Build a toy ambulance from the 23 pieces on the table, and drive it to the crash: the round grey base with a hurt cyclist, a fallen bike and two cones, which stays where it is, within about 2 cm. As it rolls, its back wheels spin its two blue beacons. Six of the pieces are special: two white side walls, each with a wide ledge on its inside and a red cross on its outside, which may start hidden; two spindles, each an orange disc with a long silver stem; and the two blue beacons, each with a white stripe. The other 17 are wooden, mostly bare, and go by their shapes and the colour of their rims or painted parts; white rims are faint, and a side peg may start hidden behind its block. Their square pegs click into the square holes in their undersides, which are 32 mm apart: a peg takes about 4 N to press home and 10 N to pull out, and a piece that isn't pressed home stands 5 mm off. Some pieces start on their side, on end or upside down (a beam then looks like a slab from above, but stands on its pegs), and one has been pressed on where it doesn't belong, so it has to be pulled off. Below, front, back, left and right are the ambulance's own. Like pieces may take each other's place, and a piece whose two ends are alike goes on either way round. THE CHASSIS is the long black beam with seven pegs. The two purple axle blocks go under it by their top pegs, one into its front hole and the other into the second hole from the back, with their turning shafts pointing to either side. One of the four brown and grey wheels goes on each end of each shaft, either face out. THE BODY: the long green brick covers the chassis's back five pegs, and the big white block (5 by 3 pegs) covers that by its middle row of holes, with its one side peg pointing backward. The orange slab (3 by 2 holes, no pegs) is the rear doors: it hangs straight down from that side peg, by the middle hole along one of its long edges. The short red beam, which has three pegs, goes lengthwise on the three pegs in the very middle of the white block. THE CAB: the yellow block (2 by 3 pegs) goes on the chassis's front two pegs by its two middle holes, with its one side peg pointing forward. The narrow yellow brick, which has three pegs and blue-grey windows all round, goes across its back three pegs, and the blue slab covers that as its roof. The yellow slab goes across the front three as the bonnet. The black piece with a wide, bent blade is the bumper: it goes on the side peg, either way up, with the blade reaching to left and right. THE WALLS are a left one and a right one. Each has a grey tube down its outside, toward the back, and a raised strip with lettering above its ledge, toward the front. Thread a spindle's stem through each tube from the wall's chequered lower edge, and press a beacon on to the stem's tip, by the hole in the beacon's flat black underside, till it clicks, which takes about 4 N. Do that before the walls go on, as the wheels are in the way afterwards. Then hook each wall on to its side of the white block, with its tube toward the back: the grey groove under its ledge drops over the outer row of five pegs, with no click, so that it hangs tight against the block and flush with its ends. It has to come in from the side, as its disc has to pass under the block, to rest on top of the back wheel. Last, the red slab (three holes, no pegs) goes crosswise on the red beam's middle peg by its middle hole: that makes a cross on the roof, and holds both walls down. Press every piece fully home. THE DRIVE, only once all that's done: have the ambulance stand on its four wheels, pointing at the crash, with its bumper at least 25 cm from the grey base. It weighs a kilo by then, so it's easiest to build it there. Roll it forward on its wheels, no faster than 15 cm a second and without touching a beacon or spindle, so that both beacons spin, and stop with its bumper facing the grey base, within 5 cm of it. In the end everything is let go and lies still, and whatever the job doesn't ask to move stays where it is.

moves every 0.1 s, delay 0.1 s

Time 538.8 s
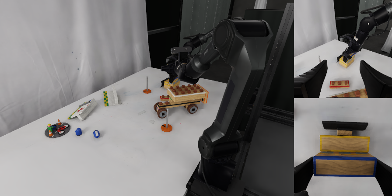C528 R547613518474595519560500580099 L538565453498517599600497503062

R500511501
R500511501
R500508501
R500505501
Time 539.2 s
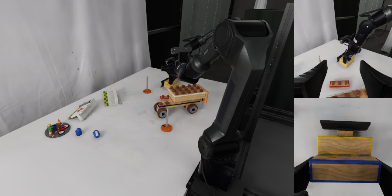C528 R546616518474595519560500580099 L538565453498517599600497503062

R501503500
R501502500
R501502500
R501501500500500499460
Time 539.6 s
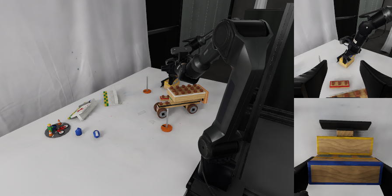C528 R546616518474595519560500580099 L538565453498517599600497503062

R500501500501500499460
R500501500501500499460
R500501500500500500460
R500501500500499500460
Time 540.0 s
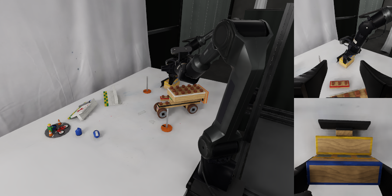C528 R546616519474595520561500579095 L538565453498517599600497503062

hold
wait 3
R500486499 L495497488495496502500
R500471498 L490494476491492503500
R496459494500498501490 L489496467488491503500
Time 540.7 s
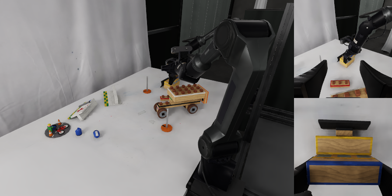C528 R547616518475595519561500579095 L538564451496519598600498505062

R488448492501497503490 L490500463487491503500
R481444491502496506490 L493502464487492502500
R476446484502494507490 L495505464486493502500
R474449477502492506490 L497506463486494501500
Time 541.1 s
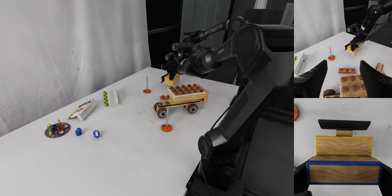C528 R545604517476595519557499582095 L535562438485532593599502515062

R473451474502491506490 L499507461487494500500
R479460479501493505490 L499507471490496500500
R480461478501493505490 L501507471490497500500
R479461473501491505490 L502508469489498499500
